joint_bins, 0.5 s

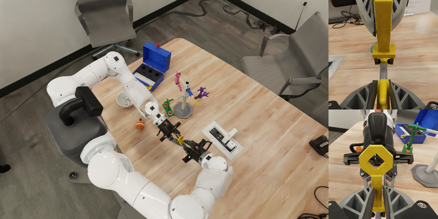R joints 20 -18 -53 -90 61 -33 60, 348 -212 178, -3 87 -49, 99 9 11, 12. L joints 10 -69 33 -95 -67 -12 1, 354 -187 112, 13 -91 -39, -99 -8 -13, 13. Camera 44 -447 1146, 31 41 -86, 79 -61 0

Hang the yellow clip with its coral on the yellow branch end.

128 128 128 128 128 128 128 14 128 128 126 127 126 129 129 21
